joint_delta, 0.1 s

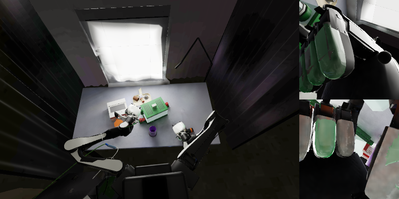R joints -79 -56 32 -135 -73 69, 266 -239 19, -7 38 -92, -98 -21 -1, 33, tips 47 100 70, 48 42 73, 23 73 8, 36 71 -7, 49 71 -22. L joints 1 -48 21 62 56 15, 353 123 212, -1 -8 -100, 93 -38 2, 48, tips 26 -110 77, 27 -35 81, 18 -73 13, 35 -70 1, 50 -70 -13. Camera -133 8 1280, 51 -2 -86, -9 -100 -2

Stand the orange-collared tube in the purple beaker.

R507524484496511515467l500500500 L500500500500500500506t500500500i500499500m500500500
